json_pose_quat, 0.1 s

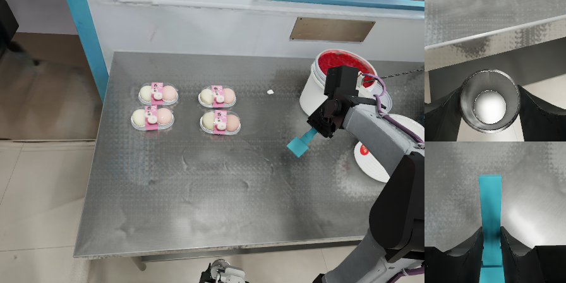R 450 -424 131, 51 -46 -73, -76 -64 -13, 19. L 109 -116 -35, 92 -25 -30, -27 -96 -1, 59. Camera 15 -6 698, 56 -14 -82, -8 -99 11
{"right": {"position": [0.450, -0.424, 0.131], "rotation": [0.098, 0.833, -0.415, 0.353], "gripper": 0.019}, "left": {"position": [0.109, -0.116, -0.035], "rotation": [0.077, 0.798, -0.112, 0.588], "gripper": 0.059}}

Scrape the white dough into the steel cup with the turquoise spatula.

{"right": {"position": [0.496, -0.417, 0.167], "rotation": [0.106, 0.813, -0.379, 0.430], "gripper": 0.000}, "left": {"gripper": 0.040}}
